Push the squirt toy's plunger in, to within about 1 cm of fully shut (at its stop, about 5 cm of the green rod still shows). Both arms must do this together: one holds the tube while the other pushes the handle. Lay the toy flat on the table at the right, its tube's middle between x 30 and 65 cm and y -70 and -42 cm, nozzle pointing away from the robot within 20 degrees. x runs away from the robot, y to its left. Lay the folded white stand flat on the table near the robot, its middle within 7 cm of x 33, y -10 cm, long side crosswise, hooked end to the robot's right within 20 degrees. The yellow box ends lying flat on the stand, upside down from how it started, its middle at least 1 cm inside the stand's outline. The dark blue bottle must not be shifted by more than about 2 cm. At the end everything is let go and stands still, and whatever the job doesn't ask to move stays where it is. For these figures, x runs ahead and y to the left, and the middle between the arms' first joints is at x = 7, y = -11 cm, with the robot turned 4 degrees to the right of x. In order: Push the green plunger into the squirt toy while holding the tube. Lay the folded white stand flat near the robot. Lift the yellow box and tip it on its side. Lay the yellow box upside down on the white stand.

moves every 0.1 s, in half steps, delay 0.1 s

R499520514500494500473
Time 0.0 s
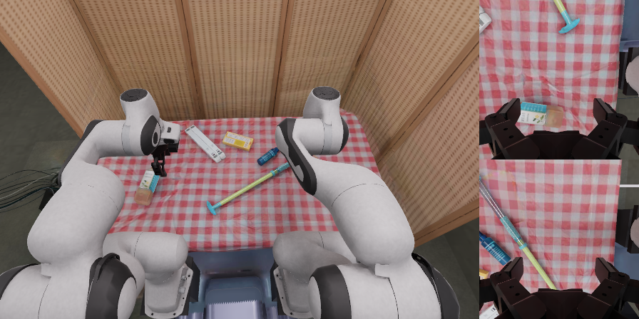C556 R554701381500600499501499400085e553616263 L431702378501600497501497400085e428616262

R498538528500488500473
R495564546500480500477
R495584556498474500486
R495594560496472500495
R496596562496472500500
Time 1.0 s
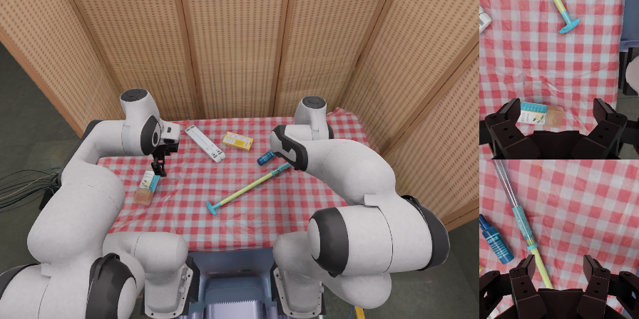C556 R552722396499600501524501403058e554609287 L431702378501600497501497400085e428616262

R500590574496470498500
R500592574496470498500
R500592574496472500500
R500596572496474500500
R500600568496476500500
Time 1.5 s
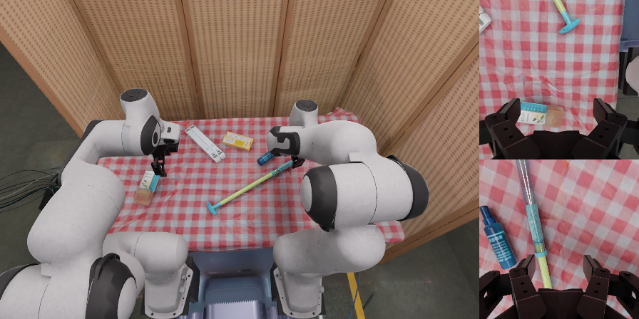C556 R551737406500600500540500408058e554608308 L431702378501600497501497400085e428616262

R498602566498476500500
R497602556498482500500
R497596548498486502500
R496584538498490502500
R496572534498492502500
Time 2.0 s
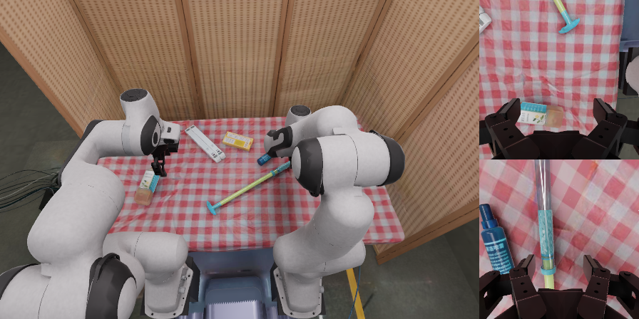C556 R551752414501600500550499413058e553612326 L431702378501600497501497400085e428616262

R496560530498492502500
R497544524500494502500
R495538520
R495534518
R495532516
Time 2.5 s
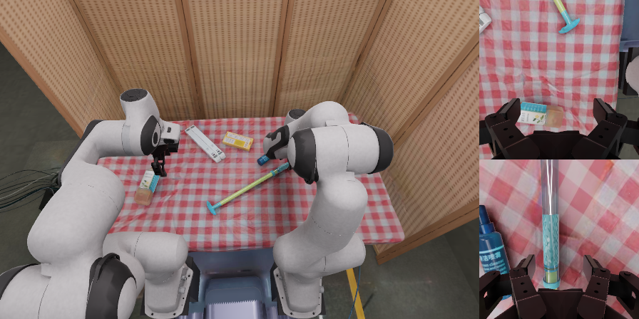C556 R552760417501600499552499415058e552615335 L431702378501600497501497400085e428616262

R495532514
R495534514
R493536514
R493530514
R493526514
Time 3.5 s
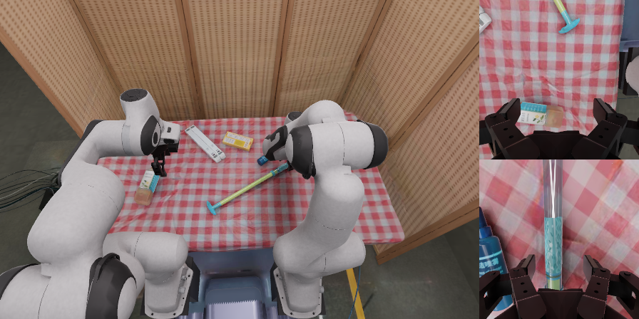C556 R551764418501600499552499415058e552618339 L431702378501600497501497400085e428616262

R496512506
R498506504
hold
hold
R500496498
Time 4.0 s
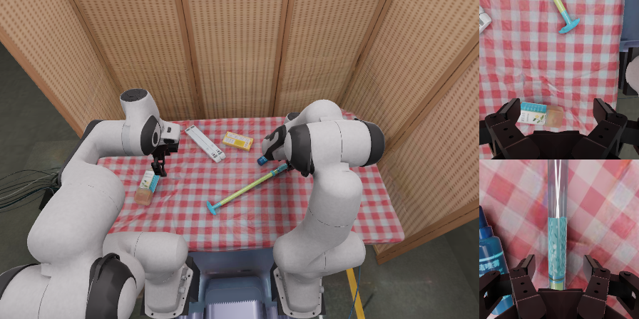C556 R551766419500600499553499415058e551619341 L431702378501600497501497400085e428616262

R500496498
R500496496
R500496496
R500496496
R500496496
R500496496
R500496496
R498512502500498500500
R494526508
R494540508500496500500
R496552508
R498558506
R500556508
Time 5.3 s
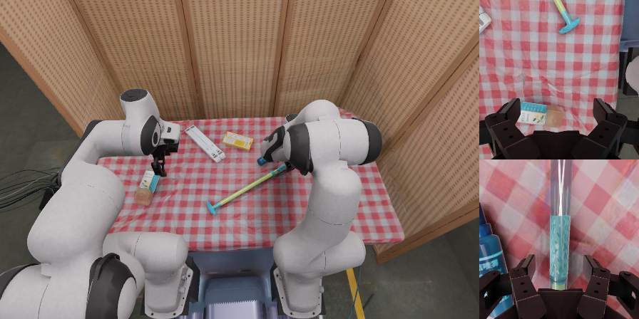C556 R550769419500600500554500416058e551620343 L431702378501600497501497400085e428616262

R502544506
R502532502
R502522504
R502514506
R502508506
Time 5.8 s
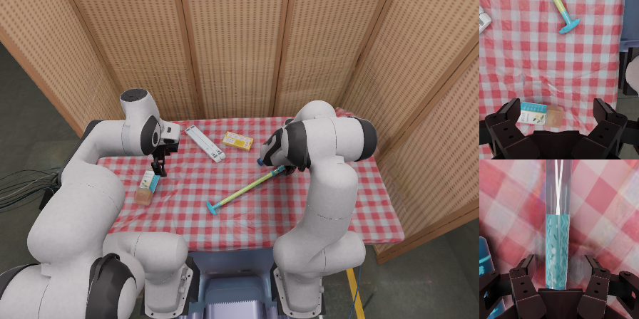C556 R550775418500600499554499416058e551623347 L431702378501600497501497400085e428616262

R502502506
R502502506500500500460
R502502506500500500460
R502502506500500500460
R502502506500500500460
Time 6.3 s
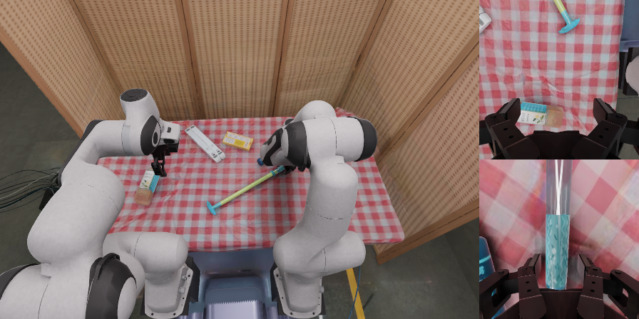C556 R550775418500600499554499416040e551623347 L431702378501600497501497400085e428616262

R502502506500500500465
R502504504500500500474
R502504502500500500476
R502504502500500500476
R502504502500500500476
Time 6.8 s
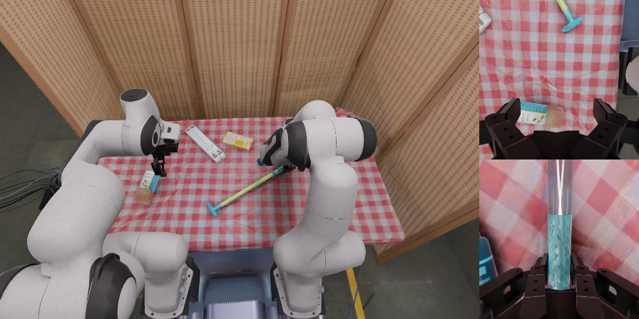C556 R550774419500600499554499416024e551623347 L431702378501600497501497400085e428616262

R502504502
R502504502
R502504502
R502504502
R502490502 L512520503500494498460
R502476502 L524542505502486494460
R500452500 L540566508502478492460
R498432498 L552588507503472490460
R498414492 L556598507503470488460
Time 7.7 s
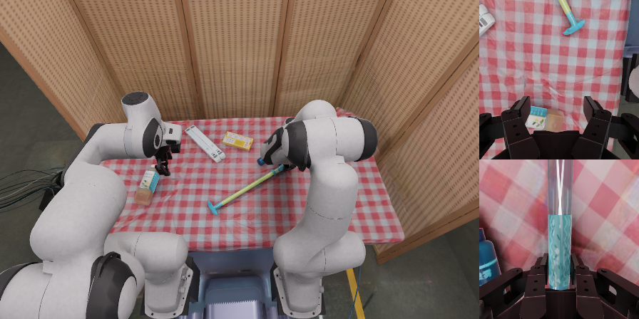C556 R550773421500600500554500416024e551622346 L433706379503600499506499400058e428615263

R501396488 L558602507503468488460
R503388486 L558600507503468488460
R507384484496502500490 L560600507503468488466
R522402499496510498490 L558600507503470488475
R535422514496516498490 L556600507503470490484
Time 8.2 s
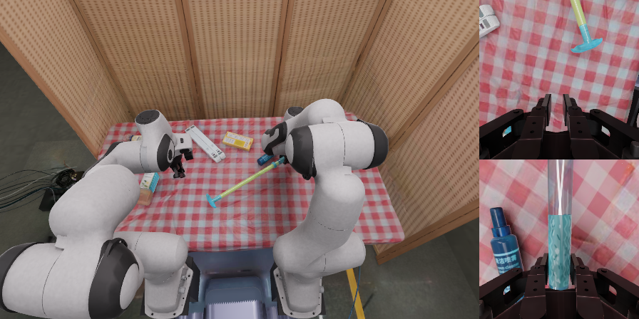C556 R550759423499600501554502416024e552617338 L442722381510599503524501403011e429613271

R547440527494522498490 L552602507501472490494
R545462525494524498490 L546600507500478492500
R533474520494520498490 L538594506498484494500
R521486511494518498490 L532584504498488498500
R514494507494514498490 L526570503498490498499
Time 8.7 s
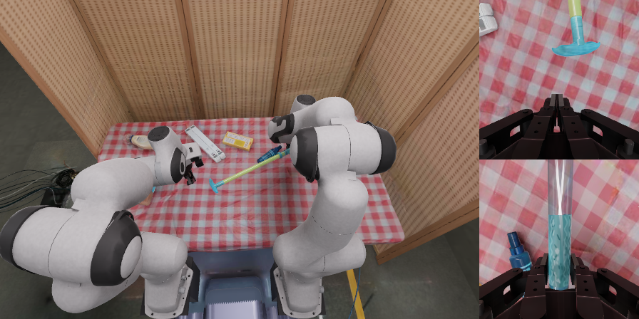C556 R557750429499600502546502411024e554616335 L450738383514599507536501407002e429609283

R510496503494512498490 L524560503498490498499
R506494498494510498490 L518542501500492498499
R504492494494510498490 L514536501500494500499
R502490492494508500490 L512532501
R503490490494508500490 L512530501
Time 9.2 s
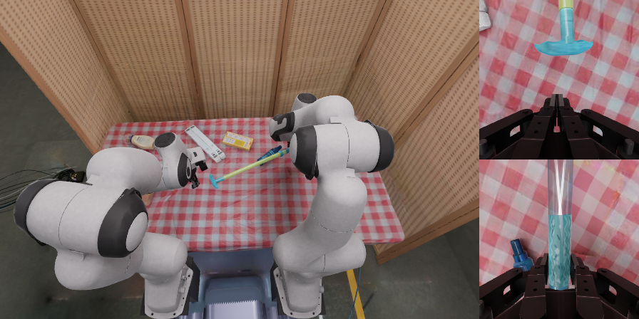C556 R558751431499600502543502410024e554617337 L452746384515599507539501408002e430608294

R503490490494506500490 L514532499
R500490492494506498490 L514532499
R500492494 L514532501
R498492496 L512528501
R498494496 L510522501
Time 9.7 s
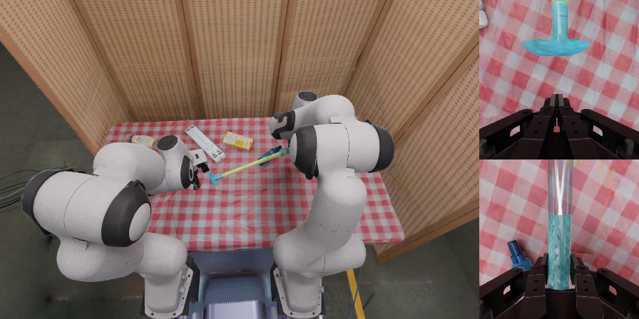C556 R559750430499600499540499408024e554617337 L453749384514599507540501408002e431607299

R500496496 L508516500
R502496496 L508510502
R502496496 L508508502
R502496496 L506508502
R500498496 L504506502
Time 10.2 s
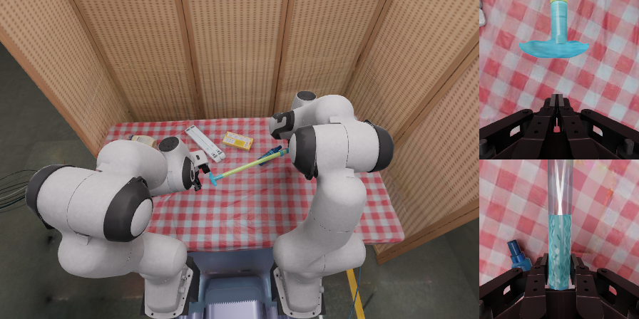C556 R558750430500600499540499408024e553617337 L454751384514599507540501409002e431607301

L502504502
R498500496
R498502496
R498502496
R500502496
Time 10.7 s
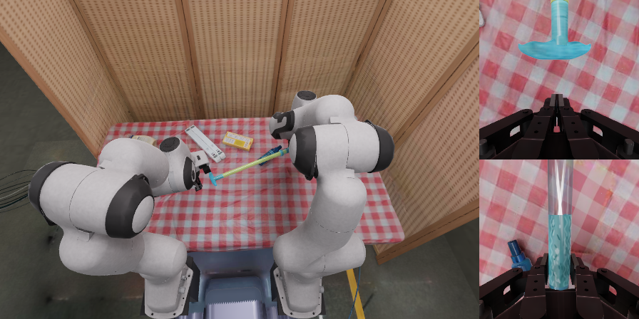C556 R559750430500600499540499408024e554616337 L454752384515599507540500408002e432608303

hold
hold
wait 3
L516500507
L533502514
L551502521
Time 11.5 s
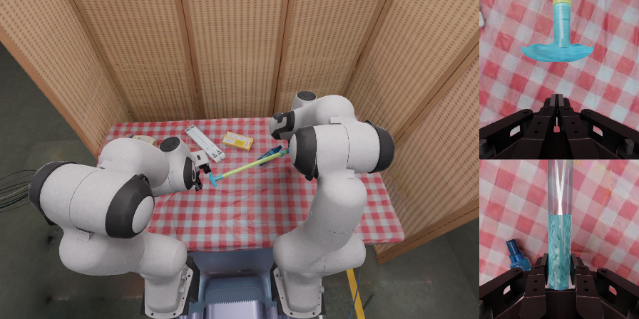C556 R559750430500600498540498408024e554616336 L455751384515599507540501408002e432608303

L561506526
L570510530
L574510534
L582510539
L586510543
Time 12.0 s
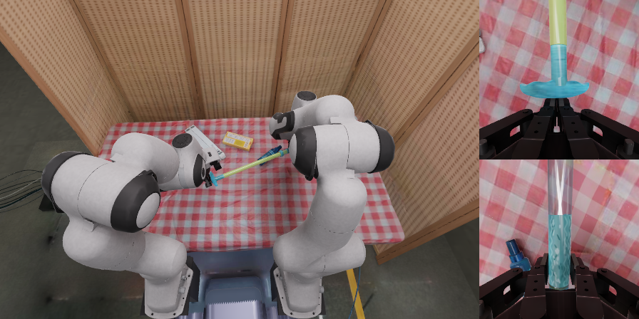C556 R559750430500600498540498408024e554616336 L466751388516599507539501408002e435608308

L592508545
R496500502 L595508548
R496500502 L597508550
R496500502 L597508550
R496500502 L572508538
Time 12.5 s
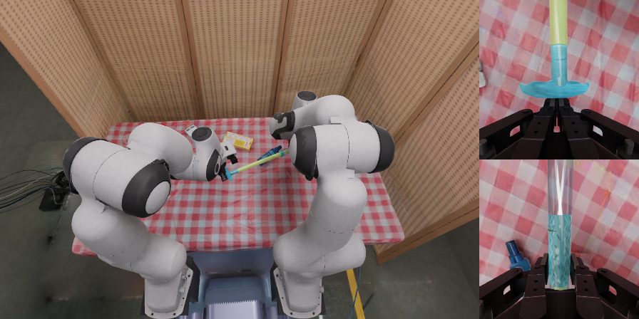C556 R559750430501600498540498408024e554616336 L482751395516598507539501408002e438610317

R496500502 L570508538
R496500502 L572508538
L584506543
R496502500 L566506534
L568506536
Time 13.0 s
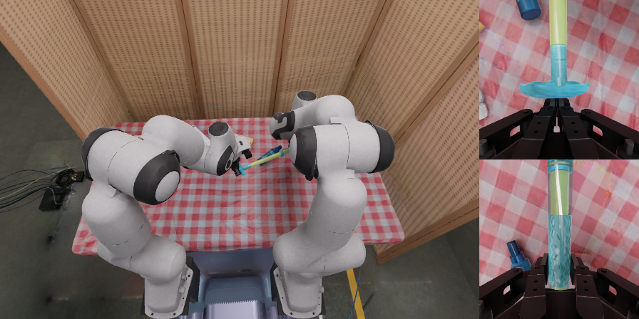C556 R559750430501600499540499408024e554616336 L496751402516598508539501408002e442613325

L564506534
L562504536
L558504533
L539504526
L529504524498498504499
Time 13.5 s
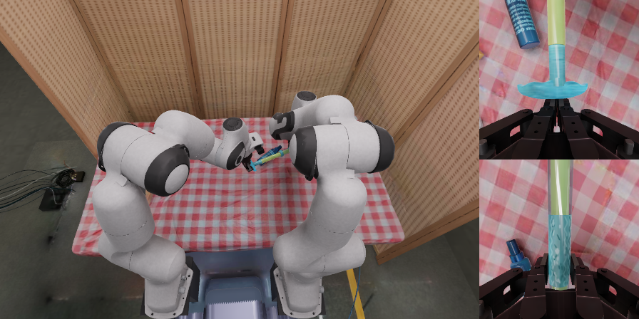C556 R559750430501600499540499409024e554616336 L508752406517598507539500408002e446616331

L523504521498498506499
L519502521498496506499
L517502521498496506499
L513502519500496506499
L511502517500498506499
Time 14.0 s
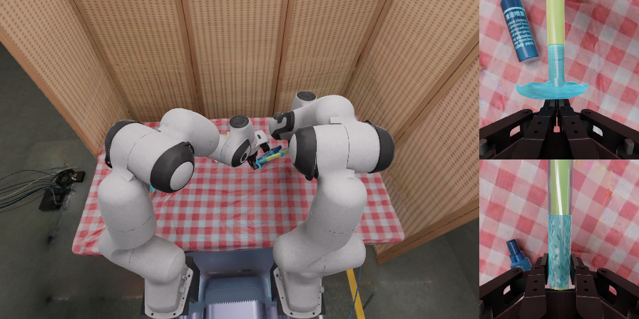C556 R559750430501600499540499409024e554616336 L514752409518598507539499408002e448618334

L511502517500498506499
L511502517500498506499
L509502517500498506499
L503502514500496506499
L499502512500496508499
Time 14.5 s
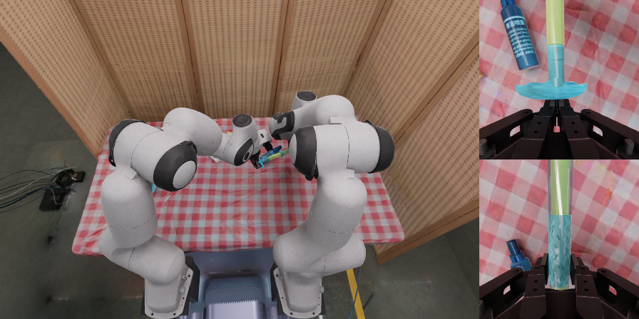C556 R559750430501600499540499409024e554616336 L517752410518598507539499408002e449619335

L495502510500496508499
L493500510500498508499
L493500510500498506499
L491500510500498506499
L493500510
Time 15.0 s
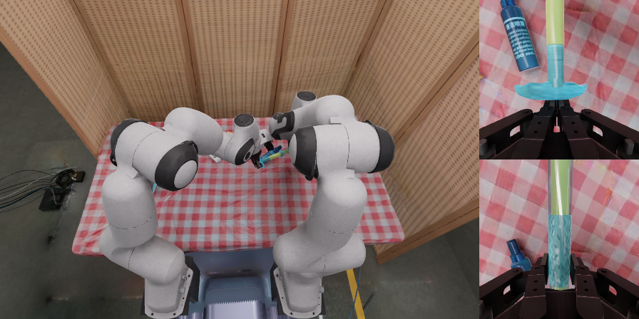C556 R558750430500600499540499408024e554616336 L517752410517598507539499408002e450619336

L494500508
L496500504
hold
hold
hold
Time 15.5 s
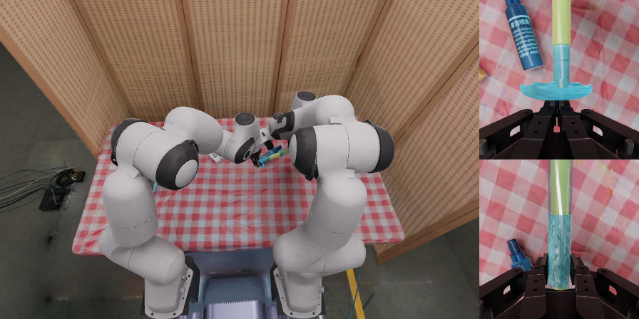C556 R558750430500600499540499408024e554616336 L516752412515599507540500408002e450620336

hold
L482494491
L467490484
R509502490500488500490 L437484480500506502540
R515506479500478500490 L411478479500510502540
R513504479500480500490 L421476481500510500540
R520506465502470500490 L414476491500518500540
R525506455502460500490 L414478497500524500540
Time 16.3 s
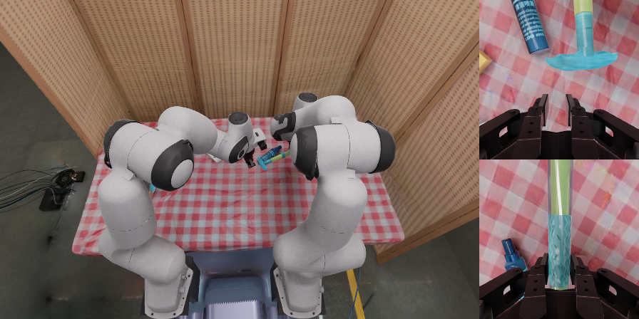C556 R560751428500600498546498411024e554616336 L507752412513599506537501407027e447618335

R529506444502450500490 L415482511500534500540
R534502434502444500490 L417488523500538500540
R534498432502442500490 L424492534500542502536
R534498430504442500490 L433494542500544502527
R532496430504442500490 L443496551500544502519
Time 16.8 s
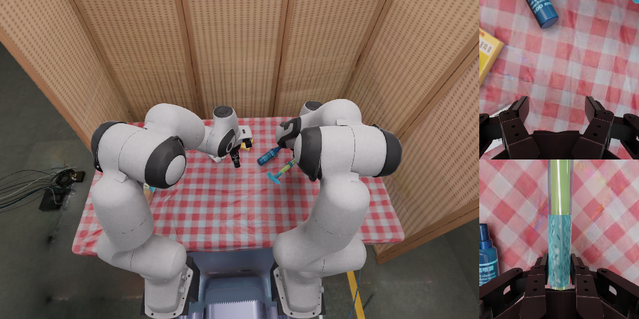C556 R566755420500600498570498428024e556615334 L492750417511599504518502402071e442617334

R532498430504442500490 L447500557500546502510
R532498430504442500490 L446506561500546502500
R532498432504440500490 L444510565500546502500
R530498432504440498490 L444512567500548502500
R530500432502442498490 L444512567502548504500
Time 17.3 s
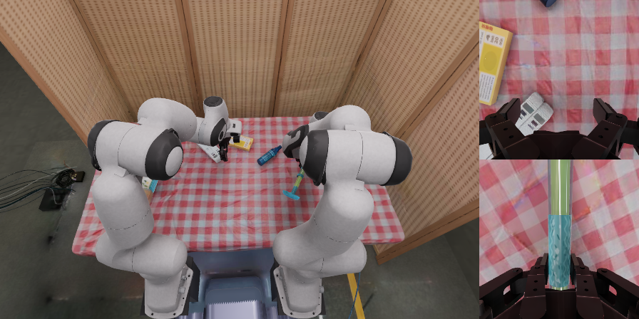C556 R573757409500600498590499456024e558613329 L481750427509600502492503400085e439619339

R530502432502442498490 L444512567502548504500
R534502432502440498490 L446510567500548504500
R536520434504440498490 L446510567500548502500
R538536434504440498490 L446508569500546502500
R531558452502456498490 L446510569500546502500
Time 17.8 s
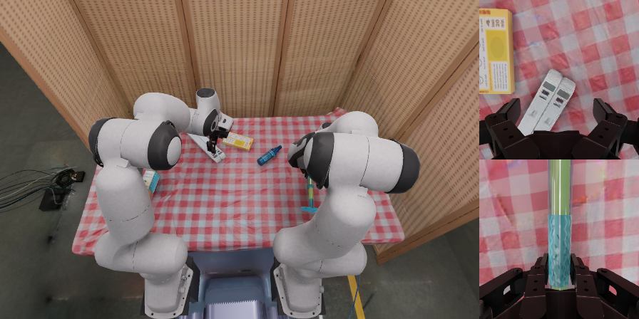C556 R579760398500600499599500490024e560612326 L470751438505600501465502406085e437623346

R522578469502470498490 L446510569500548502500
R513574487500482500490 L448512569500548502500
R506564496500490500490 L448514569500548502500
R502546502500494500490 L450528567500546502500
R502530508 L454538561500542502500
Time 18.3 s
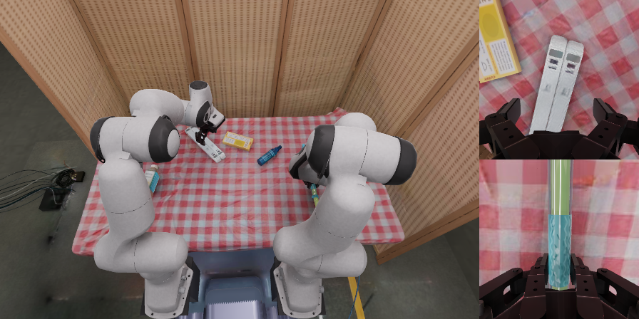C556 R582771392501600499600499505024e562615332 L459753450501600500442501419085e433628353

R501516510 L469536546500532500500
R502510508 L480540535500524498500
R502508506 L488538527500520498500
R502508504 L491536526500518498500
R502508504 L493532526502516498500
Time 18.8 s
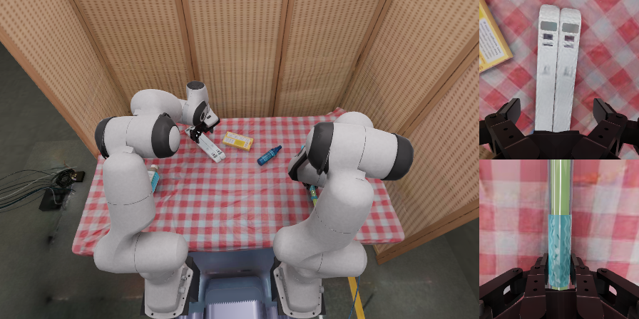C556 R582774392501600499600499505024e563616336 L453760456498600499430498429085e432634359

R502508504 L493524522502512496500
R502506502500496500536 L497520520502510496500
R502504502502496500536 L499518516502508494500
R500504502502496500536 L499516514504508494500
R500504500500496500528 L501518514504506494500
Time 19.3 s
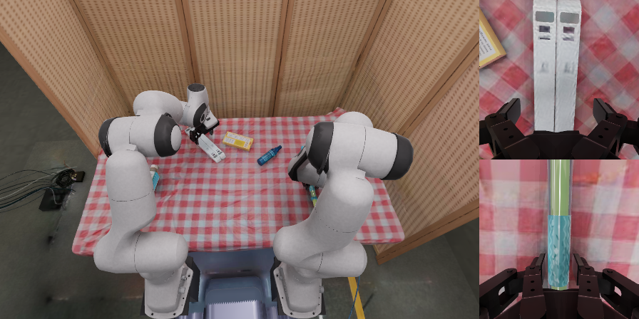C556 R582774392501600499600499505037e563617336 L452765457498600498427497431085e432637362

R498506496500498500519 L499518514504506494500
R498506496500498500510 L501516514504506496500
R498506496 L501510514504506496500
R498504496 L501504514504506494500
R498504496 L501500514504506494500
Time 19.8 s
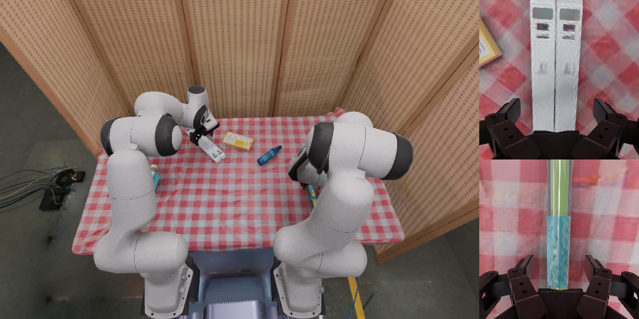C556 R582774392501600500600499506060e563617336 L452768458498600498427497432085e431639363

R498504496 L501498512506506494500
R498504496 L501498512504506494500
L502500508504504496500
L502500502
L506500500
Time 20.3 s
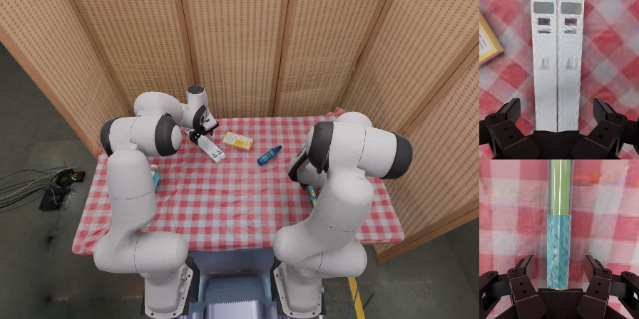C556 R582775392501600500600499506060e563617337 L451768459498600500426499433085e431639364

L506500498
L504500496
L502500496
hold
hold
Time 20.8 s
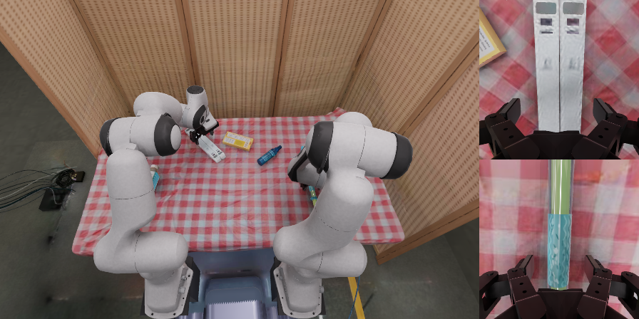C556 R582775392501600500600499507060e563617336 L452768460499600500425500434085e431640364

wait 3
R500486502 L500512500500500498495
R500474500 L500524504500500498495
R500444500 L498532504
R500416498 L498538502
R500422494 L500530504
R496412494496504502525 L500524504
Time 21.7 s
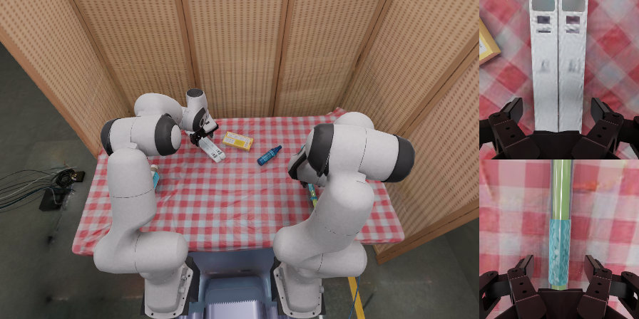C556 R582770394501600501600499507060e562615332 L452772459500600500425500433080e430641365

R494416492496508500525 L500518506
R492418494494512500521 L498514508
R494430492494512500513 L497510510
R492442494494514498500 L498508508
R492454496494516498500 L496504506
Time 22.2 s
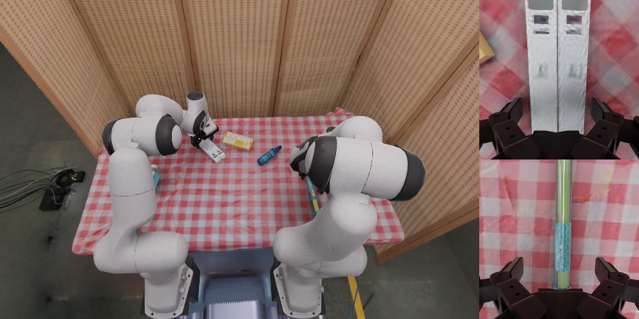C556 R580757396500600502600500504085e559610320 L452776458501600500425501433080e430643366

R490462497494518498500 L496502506
R492468498494516498500 L496502506
R494470498492514498500 L496502504
R496472500492514498500 L496502504
R496472502492514498500 L494502502
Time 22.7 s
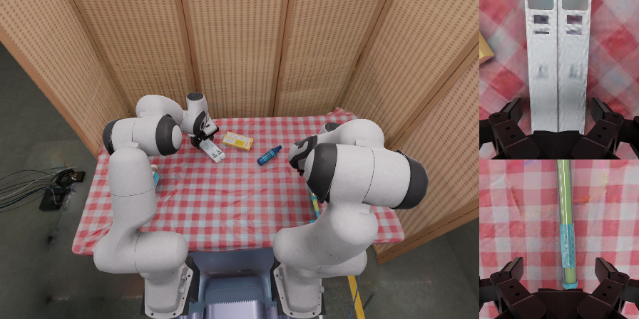C556 R577753397499600502600501496085e558609316 L452776458501600500425501433080e430643367

R496472504494514498500 L496502500
R498476500494510498500
R500480498494508498500
R502484494492506498500
R504486494492506498500
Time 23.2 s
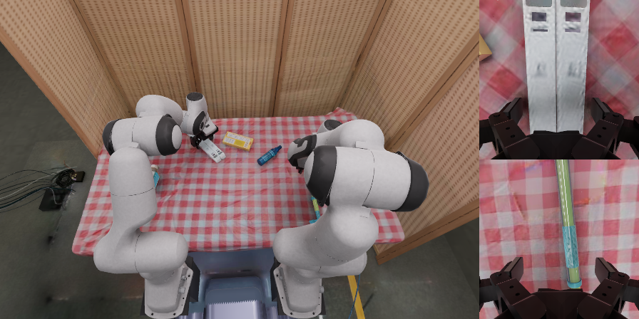C556 R576751398499600503600501492085e557609314 L452776459501600500425501433080e430643367

R504486494492506498500
R504486494494504498500
R504488496494504498500
R504490496
R502496496
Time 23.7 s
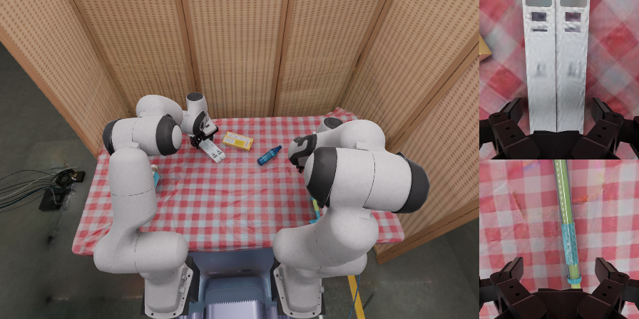C556 R576749397500600500600500490085e557609313 L452776459501600500425501434080e430643367

hold
hold
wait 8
L500496500
L500494500
L500494500500498500460
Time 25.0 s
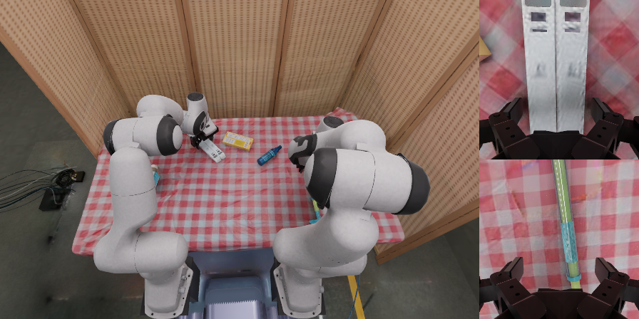C556 R576749397500600499599500489085e557609313 L452776459500600501425500434080e431643367

L500494500500498500460
L500494500500498500460
L500494500500498500460
L500496500500498500460
L500498500498498500460
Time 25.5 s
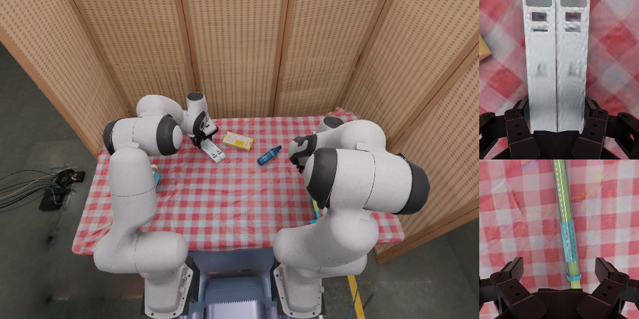C556 R576749397500600499599500489085e557609313 L451776459500600501425500434058e431643366

L500496500500498500460
hold
hold
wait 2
R485500517502510500500 L502472498
R466502530502520498500 L504446494
